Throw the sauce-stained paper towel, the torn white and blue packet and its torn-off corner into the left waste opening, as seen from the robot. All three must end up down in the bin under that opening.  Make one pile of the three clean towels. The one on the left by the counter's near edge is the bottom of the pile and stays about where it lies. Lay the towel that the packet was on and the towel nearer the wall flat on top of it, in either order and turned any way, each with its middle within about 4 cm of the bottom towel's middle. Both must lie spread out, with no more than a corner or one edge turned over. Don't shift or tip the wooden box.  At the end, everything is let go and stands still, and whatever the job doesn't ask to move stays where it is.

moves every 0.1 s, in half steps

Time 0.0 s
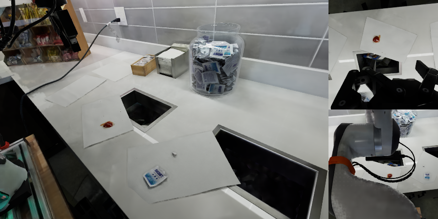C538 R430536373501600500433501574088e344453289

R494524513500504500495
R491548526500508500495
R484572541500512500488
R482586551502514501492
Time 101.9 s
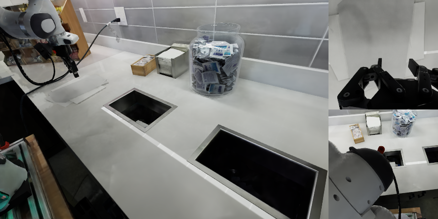C538 R372585448492599511430486570063e372456342

R553458434494496500511
R554464432494496500511
R553468436493496502509
R551470442493496502510
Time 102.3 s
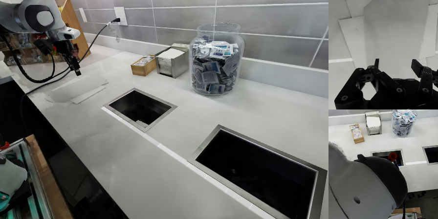C538 R380580440494599509430490571074e370453334

R545474448495496503510
R534476458497496503507
R527480464497496503500
R519484470497496503500
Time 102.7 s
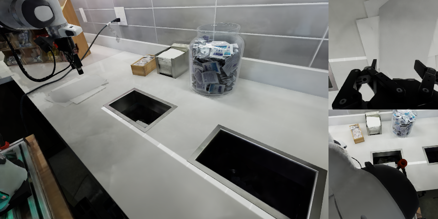C538 R388577433497600507430493571084e369451329

R512488478496496505500
R509490482496496505504
R509490484498494506500
R510490486498494506500
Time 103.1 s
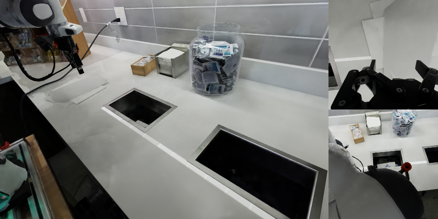C538 R390576430497600506430494571088e368450327

R511490484498496506500
R511490484498496506500
R506492487498496506500
R502494492498496506500
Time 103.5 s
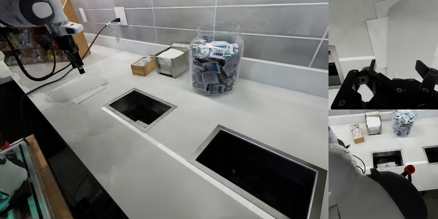C538 R392575428498600505430494571088e368450325

R497494495498496506500
R497496497498494506500
R496496499498494506500
R496496499498496506500
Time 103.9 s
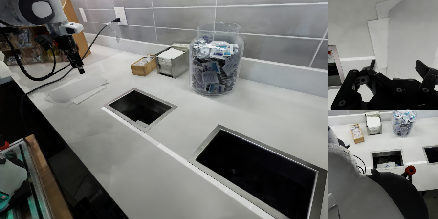C538 R392575428497600505430494571088e368450325

R496496501500496506500
R497496503
R496498505
R496498505
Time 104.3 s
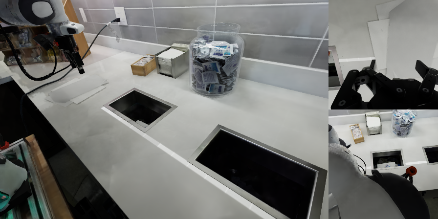C538 R392575427495600505429493570088e368450325

R496498505
R499498504
R501500504
hold
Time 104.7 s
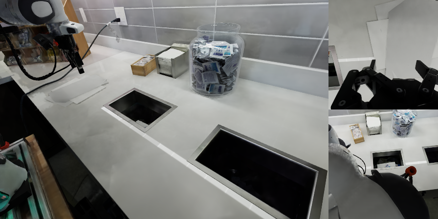C538 R391574428495600505429493570088e368450325

hold
hold
hold
hold
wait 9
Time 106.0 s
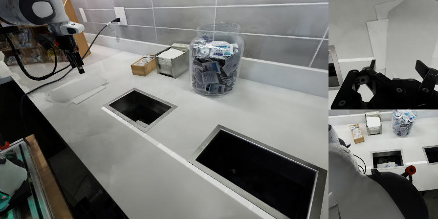C538 R391574428494600505429493570088e368450325

done
